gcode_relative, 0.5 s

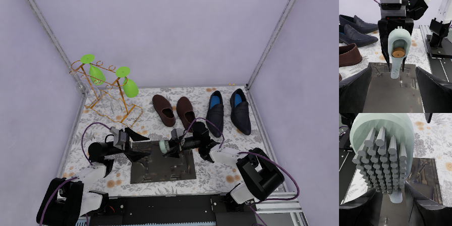R 211 12 163, -13 98 -14, 99 13 -1, 32. L 212 88 232, 10 -99 13, -100 -10 1, 70. Camera -123 -7 973, 56 -1 -83, -2 -100 0

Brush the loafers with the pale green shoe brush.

T1 G91 G1 X-0.8 Y0.3 Z0.1 A0.2 B-0.1 C0.4 S0.0
T2 G91 G1 X0.0 Y-33.9 Z6.5 A-0.2 B-0.4 C-0.5 S68.7
